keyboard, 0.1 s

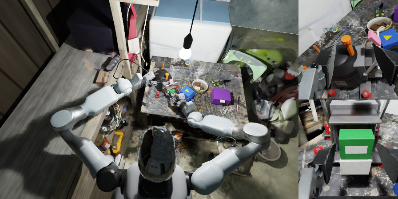R 166 1072 717, -41 25 88, 91 1 42, 55. L 60 905 730, 71 41 57, 50 28 -82, 50. Camera 1188, -1 85 52, 100 1 0

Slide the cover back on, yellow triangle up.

R> d4 r4 s11
